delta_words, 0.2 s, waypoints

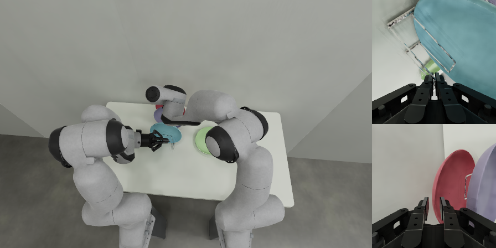R -124 970 751, 11 82 57, -15 58 -80, 19. L -144 1083 527, 87 45 20, 14 -61 78, 3. Camera 1181, -2 86 51, 100 2 0

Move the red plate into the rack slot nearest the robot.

R down 18 away 15 tipaway 0 open 1 L right 0 close 3
